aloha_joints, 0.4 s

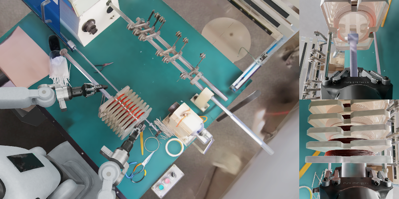R joints -78 53 3 121 -60 -27 -25, 478 -149 155, 88 21 -44, 45 -1 89, 52. L joints 75 -39 3 -110 40 8 -1, 493 118 151, 81 -52 -27, -32 0 -95, 16. Camera 365 -305 1407, 18 17 -97, 68 -73 0
[1.318, -0.673, 0.045, -1.919, 0.705, 0.143, -0.024, 0.16, -1.358, 0.929, 0.045, 2.112, -1.051, -0.468, -0.441, 0.51]

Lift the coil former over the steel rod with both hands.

[1.466, -0.621, 0.049, -1.974, 0.756, 0.178, -0.145, 0.00, -1.541, 0.946, 0.094, 2.198, -1.115, -0.463, -0.442, 0.11]
